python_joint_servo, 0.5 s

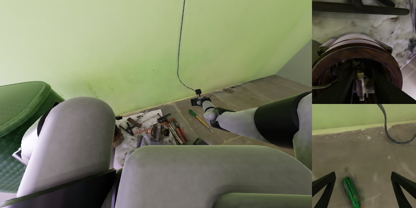R joints -29 0 24 -41 -27 18 -14, 688 -339 153, 73 -13 -67, 3 -98 22, 89. L joints -15 56 -28 -86 1 56 -65, 381 389 97, -22 -22 -95, -50 -81 30, 28. Torso joints 14. Base. Camera 61 61 750, 70 0 -71, 0 -100 0
right.servo_j([-0.497, -0.007, 0.421, -0.715, -0.465, 0.308, -0.248])
right.gripper.move(0.089)
left.servo_j([-0.257, 0.976, -0.484, -1.498, 0.026, 0.986, -1.139])
left.gripper.move(0.028)
torso.move(0.014)
base.move(0.000, 0.000, 0.000)

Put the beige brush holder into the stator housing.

left.servo_j([-0.257, 0.975, -0.478, -1.496, 0.024, 0.981, -1.137])
left.gripper.move(0.043)
base.move(0.000, 0.000, -0.001)
